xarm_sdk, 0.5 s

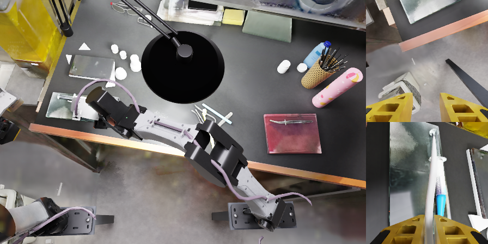R 342 221 67, 45 60 -67, 89 -19 43, 7. L 240 415 169, 22 -14 -97, -51 -86 1, 23. Camera 1 -1 873, 34 -7 -94, -3 -100 7
right.set_servo_cartesian([342.3, 220.5, 66.5, 147.4, -37.7, 99.5])
right.set_gripper_position(60)
left.set_servo_cartesian([240.2, 415.2, 168.6, 179.5, -15.0, -30.2])
left.set_gripper_position(212)

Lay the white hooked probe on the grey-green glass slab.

right.set_servo_cartesian([362.4, 258.3, 39.4, 148.2, -36.0, 108.0])
right.set_gripper_position(20)
left.set_servo_cartesian([240.1, 415.3, 168.4, 179.5, -15.1, -30.3])
left.set_gripper_position(207)
